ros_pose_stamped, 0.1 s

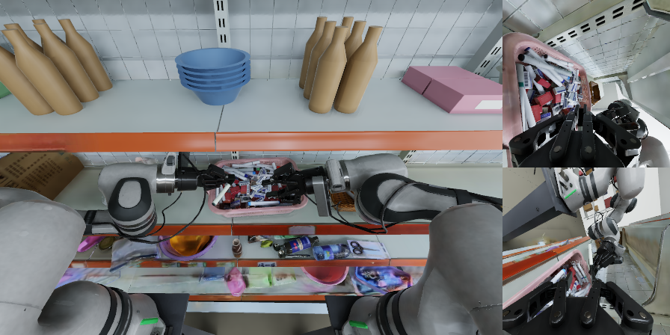R 326 -43 170, 5 94 -34, 28 31 91, 45. L 384 78 150, 28 -91 -31, -14 -36 92, 14. Camera -28 0 622, 70 1 -71, 1 -100 -1
right_pose: {position: {x: 0.3261, y: -0.0435, z: 0.1698}, orientation: {x: -0.130, y: -0.808, z: -0.572, w: 0.061}}
right_gripper: {position: 0.0455}
left_pose: {position: {x: 0.3840, y: 0.0781, z: 0.1496}, orientation: {x: 0.810, y: 0.024, z: 0.154, w: 0.566}}
left_gripper: {position: 0.0136}

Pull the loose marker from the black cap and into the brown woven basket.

right_pose: {position: {x: 0.2975, y: -0.0197, z: 0.1753}, orientation: {x: -0.064, y: -0.805, z: -0.584, w: 0.078}}
right_gripper: {position: 0.0456}
left_pose: {position: {x: 0.3715, y: 0.0224, z: 0.1665}, orientation: {x: 0.778, y: 0.036, z: 0.139, w: 0.611}}
left_gripper: {position: 0.0000}
